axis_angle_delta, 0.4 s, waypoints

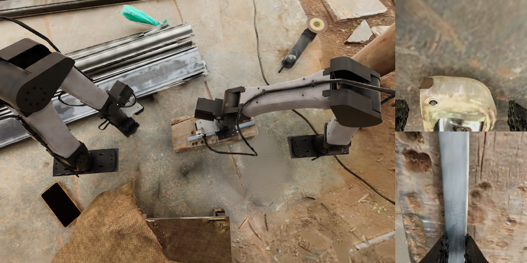R 86 -66 112, -3 -2 -100, 99 15 -3, 16. L 158 312 20, -1 -1 -100, -71 -70 1, 83. Camera -88 65 828, 24 -6 -97, -8 -100 4

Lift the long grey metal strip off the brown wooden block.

right position: 0.5 0.0 0.9; rotation: -0.04 -0.61 -0.79 1.7; gripper: 0.0
left position: -0.1 0.1 0.8; rotation: 0.50 0.87 0.00 0.3; gripper: 8.5
